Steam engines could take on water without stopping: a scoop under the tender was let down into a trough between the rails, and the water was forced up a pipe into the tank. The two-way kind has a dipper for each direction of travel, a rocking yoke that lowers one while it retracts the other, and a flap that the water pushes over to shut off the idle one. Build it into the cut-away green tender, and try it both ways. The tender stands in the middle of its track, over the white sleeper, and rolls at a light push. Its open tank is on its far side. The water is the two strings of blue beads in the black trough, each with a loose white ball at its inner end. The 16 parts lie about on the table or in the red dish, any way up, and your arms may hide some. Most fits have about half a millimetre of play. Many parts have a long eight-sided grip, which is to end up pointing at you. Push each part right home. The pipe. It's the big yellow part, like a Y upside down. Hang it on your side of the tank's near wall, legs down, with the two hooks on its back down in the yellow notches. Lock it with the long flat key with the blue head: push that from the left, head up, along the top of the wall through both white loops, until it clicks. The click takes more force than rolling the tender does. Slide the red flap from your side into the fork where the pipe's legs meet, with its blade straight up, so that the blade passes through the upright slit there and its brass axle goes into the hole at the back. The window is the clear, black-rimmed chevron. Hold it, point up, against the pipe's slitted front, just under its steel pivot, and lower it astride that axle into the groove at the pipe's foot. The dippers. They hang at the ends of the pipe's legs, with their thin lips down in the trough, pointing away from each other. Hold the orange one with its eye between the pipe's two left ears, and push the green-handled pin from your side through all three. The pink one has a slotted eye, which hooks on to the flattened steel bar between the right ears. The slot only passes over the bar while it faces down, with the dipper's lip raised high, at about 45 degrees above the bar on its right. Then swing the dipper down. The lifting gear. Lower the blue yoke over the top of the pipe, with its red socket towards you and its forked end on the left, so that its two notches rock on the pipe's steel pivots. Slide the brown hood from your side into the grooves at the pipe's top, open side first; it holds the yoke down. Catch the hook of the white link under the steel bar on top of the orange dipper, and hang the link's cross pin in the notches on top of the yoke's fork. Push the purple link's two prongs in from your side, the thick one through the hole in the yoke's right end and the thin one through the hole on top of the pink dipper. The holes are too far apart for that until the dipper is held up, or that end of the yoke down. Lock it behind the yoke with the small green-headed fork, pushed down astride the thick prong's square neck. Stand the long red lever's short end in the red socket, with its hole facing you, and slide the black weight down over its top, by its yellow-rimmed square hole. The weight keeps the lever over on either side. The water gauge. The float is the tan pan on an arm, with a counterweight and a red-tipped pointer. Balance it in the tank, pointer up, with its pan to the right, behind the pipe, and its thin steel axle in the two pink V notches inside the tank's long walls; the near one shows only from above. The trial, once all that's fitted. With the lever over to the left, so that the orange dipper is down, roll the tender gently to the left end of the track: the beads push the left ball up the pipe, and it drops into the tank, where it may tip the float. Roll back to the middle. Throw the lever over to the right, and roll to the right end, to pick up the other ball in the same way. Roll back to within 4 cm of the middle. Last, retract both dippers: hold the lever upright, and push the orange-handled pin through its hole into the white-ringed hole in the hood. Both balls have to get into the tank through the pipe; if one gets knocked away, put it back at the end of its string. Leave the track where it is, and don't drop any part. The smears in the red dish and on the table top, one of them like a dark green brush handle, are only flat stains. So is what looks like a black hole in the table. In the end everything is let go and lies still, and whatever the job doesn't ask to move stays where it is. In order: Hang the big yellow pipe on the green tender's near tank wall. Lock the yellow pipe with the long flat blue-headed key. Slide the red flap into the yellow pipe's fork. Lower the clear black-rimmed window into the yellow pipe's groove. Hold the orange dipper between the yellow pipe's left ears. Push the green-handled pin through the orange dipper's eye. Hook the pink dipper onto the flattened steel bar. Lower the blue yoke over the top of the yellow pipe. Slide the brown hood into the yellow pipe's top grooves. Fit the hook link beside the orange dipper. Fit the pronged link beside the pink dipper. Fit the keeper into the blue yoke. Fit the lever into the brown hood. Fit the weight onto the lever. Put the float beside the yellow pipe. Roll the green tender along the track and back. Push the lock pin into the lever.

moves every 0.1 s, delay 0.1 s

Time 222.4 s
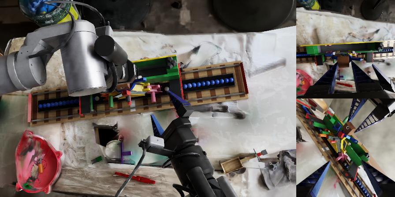C572 R474693304452520585554430547103e523630199 L452674316500597525600499507044e389597283

L459475507499490487500
L445494511498487486489
L445507511499486484489
L440516511500484486494
